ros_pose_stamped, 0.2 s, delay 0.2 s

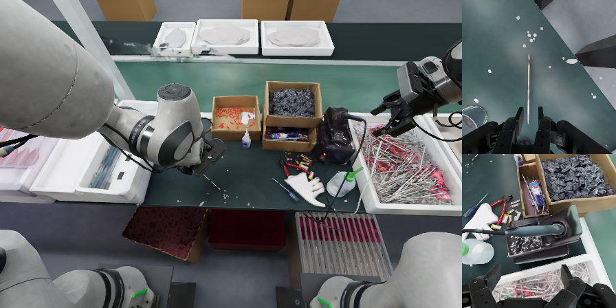R 499 -442 180, 11 42 -90, 97 -25 0, 89. L 383 130 58, -1 1 -100, -78 63 1, 26. Camera 53 -13 702, 52 4 -85, 4 -100 -2
right_pose: {position: {x: 0.4989, y: -0.4423, z: 0.1800}, orientation: {x: -0.771, y: -0.596, z: -0.176, w: 0.137}}
right_gripper: {position: 0.0886}
left_pose: {position: {x: 0.3827, y: 0.1301, z: 0.0580}, orientation: {x: 0.433, y: -0.902, z: -0.005, w: 0.004}}
left_gripper: {position: 0.0258}

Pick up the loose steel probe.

right_pose: {position: {x: 0.5064, y: -0.4424, z: 0.1717}, orientation: {x: -0.750, y: -0.618, z: -0.180, w: 0.149}}
left_pose: {position: {x: 0.3884, y: 0.1233, z: 0.0346}, orientation: {x: 0.419, y: -0.908, z: 0.000, w: 0.003}}
left_gripper: {position: 0.0262}
